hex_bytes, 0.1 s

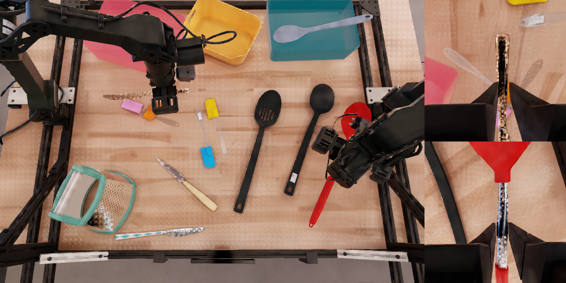R 325 762 159, 2 100 2, 87 -1 -49, 13. L -122 758 348, 0 100 -1, 12 0 -99, 12. Camera 831, 0 96 27, 100 0 0

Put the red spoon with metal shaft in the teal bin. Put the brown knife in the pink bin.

8137EC7FD8008007DAFFF7FC7F57F6801800810FFF
